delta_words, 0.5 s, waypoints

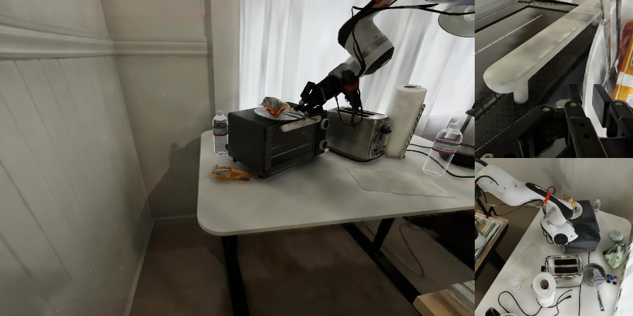R 222 189 747, -79 55 -26, -50 -84 -21, 19. Camera 413, 0 46 89, 100 0 0

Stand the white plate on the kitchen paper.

R right 1 up 2 tipaway 0 close 1
